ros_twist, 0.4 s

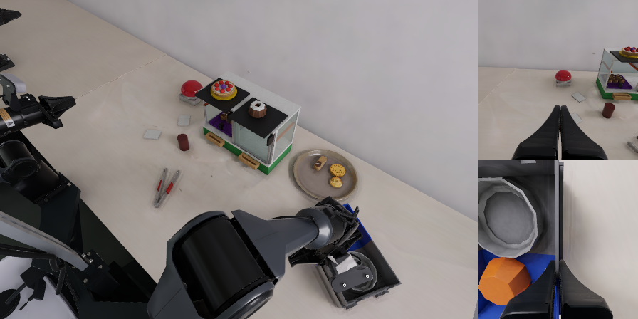R 328 -418 71, 14 -9 -99, -84 52 -17, 3. L 180 313 242, 97 4 -23, 4 -100 -1, 0. Camera 44 -403 698, 48 40 -78, 65 -76 0

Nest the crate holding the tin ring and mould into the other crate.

right_twist: {linear: {x: -0.001, y: -0.001, z: -0.004}, angular: {x: 0.00, y: 0.00, z: 0.00}}
right_gripper: {position: 0.000}
left_twist: {linear: {x: 0.000, y: 0.000, z: 0.000}, angular: {x: 0.00, y: 0.00, z: 0.00}}
left_gripper: {position: 0.000}
